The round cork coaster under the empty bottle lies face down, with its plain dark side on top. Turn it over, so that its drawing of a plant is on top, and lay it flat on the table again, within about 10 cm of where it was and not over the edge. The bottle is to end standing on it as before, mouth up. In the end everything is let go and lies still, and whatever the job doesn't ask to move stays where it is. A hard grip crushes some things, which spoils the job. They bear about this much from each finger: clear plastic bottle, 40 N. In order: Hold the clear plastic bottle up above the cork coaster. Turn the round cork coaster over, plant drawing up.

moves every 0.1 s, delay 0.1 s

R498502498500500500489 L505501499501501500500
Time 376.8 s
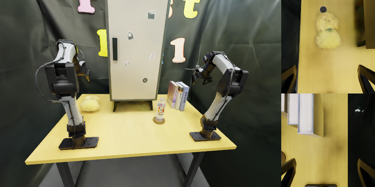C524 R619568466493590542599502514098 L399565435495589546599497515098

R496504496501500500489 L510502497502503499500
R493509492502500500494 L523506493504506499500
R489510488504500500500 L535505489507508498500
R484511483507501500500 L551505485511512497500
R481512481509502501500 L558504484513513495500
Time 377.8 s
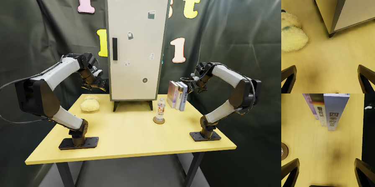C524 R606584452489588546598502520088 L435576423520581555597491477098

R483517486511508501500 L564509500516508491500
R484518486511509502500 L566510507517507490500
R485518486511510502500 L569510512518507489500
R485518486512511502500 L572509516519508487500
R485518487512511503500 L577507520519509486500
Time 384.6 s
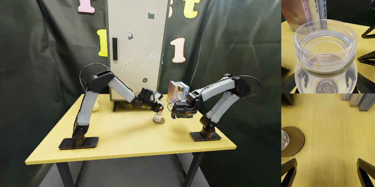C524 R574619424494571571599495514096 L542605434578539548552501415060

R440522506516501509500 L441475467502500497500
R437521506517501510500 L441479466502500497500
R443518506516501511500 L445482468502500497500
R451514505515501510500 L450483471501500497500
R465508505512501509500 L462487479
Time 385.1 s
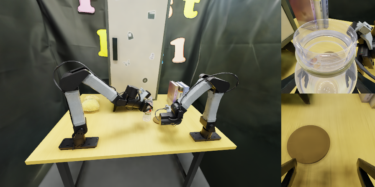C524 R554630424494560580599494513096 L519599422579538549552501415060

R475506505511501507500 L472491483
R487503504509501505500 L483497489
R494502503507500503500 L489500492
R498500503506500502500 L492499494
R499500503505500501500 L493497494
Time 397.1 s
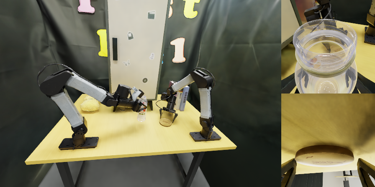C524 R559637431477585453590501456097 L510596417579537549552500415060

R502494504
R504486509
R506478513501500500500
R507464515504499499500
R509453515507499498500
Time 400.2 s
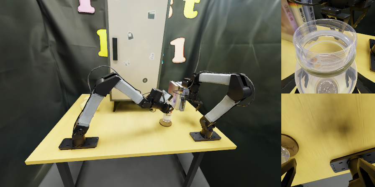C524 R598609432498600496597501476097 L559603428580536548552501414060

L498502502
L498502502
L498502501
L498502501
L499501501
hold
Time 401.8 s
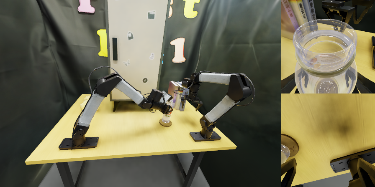C524 R598609432498600496597501476097 L559606429579538549552501415060

L499507499
L498506498
L498506498
L498507498
L498506498
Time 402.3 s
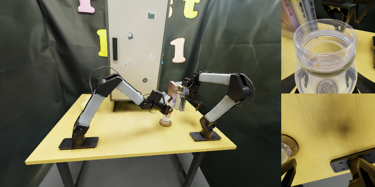C524 R598609432498600496597501476097 L559606430579537549552501415060

L498506498
L498506498500501499526
L500503499500501499526
L501501499500501499515
hold
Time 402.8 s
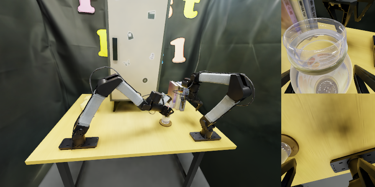C524 R598609432498600496597501476097 L559608429579536549552501415085

hold
L500502499
L495501497
L492501494
L482497488500501501509
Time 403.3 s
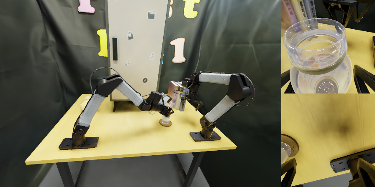C524 R598609432498600496597501476097 L558609429579537549552501415085

L475487483500500499509
L469471478501500497508
L471452476503501493500
L478446479503500490500
L482451480503500491500
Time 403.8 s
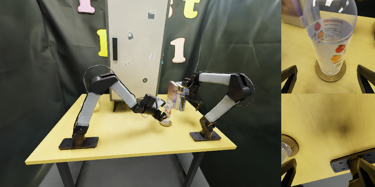C524 R598609432498600496597501476097 L545613424576543548552502415096

L485462482502500493500
L485469484502499495500
L487470486501499495500
L489471488501499495500
L491472490501499496500
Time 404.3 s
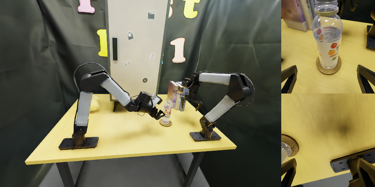C524 R598609432498600496597501476097 L539607419578540548551502414096

L491475490501499496500
L491477489501499497500
L490479489
L490479489
L492480491
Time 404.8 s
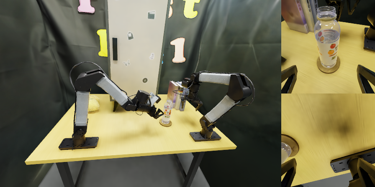C524 R598609432498600496597501476097 L537603418579538548551502414096

L493483492
L495485493
L495486493
L496485493
L496485493
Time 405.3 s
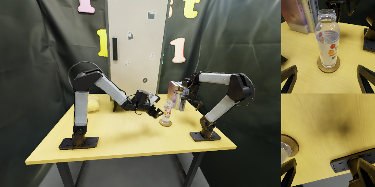C524 R598609432498600496597501476097 L536602417579537548551502414096

L496487494
L497493497
L498500500
L499504500
L500503500
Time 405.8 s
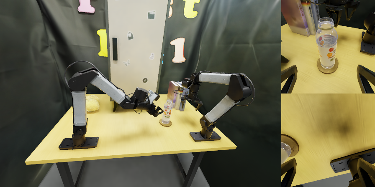C524 R598609432498600496597501476097 L535598416579536549552501415096

hold
hold
hold
hold
hold
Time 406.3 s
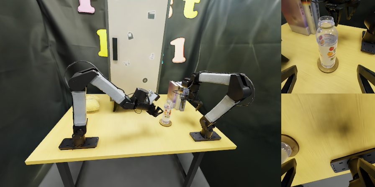C524 R598609432498600496597501476097 L535599416579536549552501415096

hold
hold
hold
hold
hold
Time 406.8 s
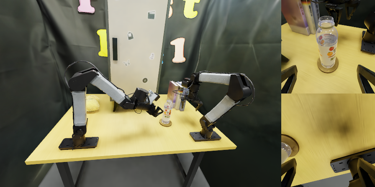C524 R598609432498600496597501476097 L535599416579536549552501415096

hold
hold
hold
hold
hold
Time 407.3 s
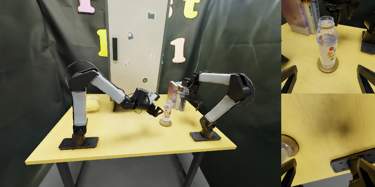C524 R598609432498600496597501476097 L535599416579536549552501415096

done
